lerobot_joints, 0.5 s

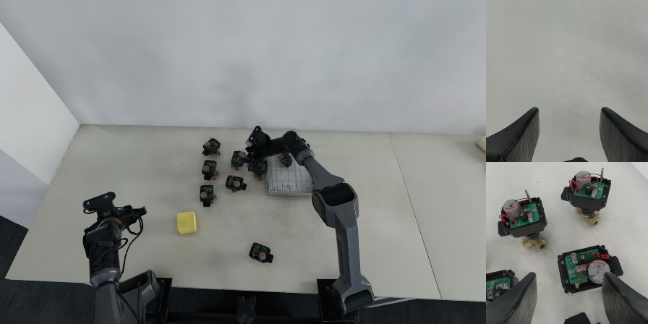R joints 19 131 -105 54 49 -75, 481 11 100, 23 70 -68, 92 -39 -9, 49. L joints 25 44 -29 -2 40 1, 197 386 171, 58 28 -77, 44 -90 0, 45. Camera -94 -2 937, 54 2 -84, 4 -100 0
{"right_j1.pos": 19.3, "right_j2.pos": 130.9, "right_j3.pos": -105.0, "right_j4.pos": 53.6, "right_j5.pos": 48.8, "right_j6.pos": -75.4, "right_grip.pos": 49, "left_j1.pos": 25.1, "left_j2.pos": 43.9, "left_j3.pos": -29.2, "left_j4.pos": -1.5, "left_j5.pos": 39.6, "left_j6.pos": 1.1, "left_grip.pos": 46}

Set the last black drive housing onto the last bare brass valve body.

{"right_j1.pos": 14.9, "right_j2.pos": 124.1, "right_j3.pos": -99.9, "right_j4.pos": 43.9, "right_j5.pos": 49.3, "right_j6.pos": -64.1, "right_grip.pos": 49, "left_j1.pos": 25.1, "left_j2.pos": 43.9, "left_j3.pos": -29.2, "left_j4.pos": -1.5, "left_j5.pos": 39.6, "left_j6.pos": 1.1, "left_grip.pos": 46}
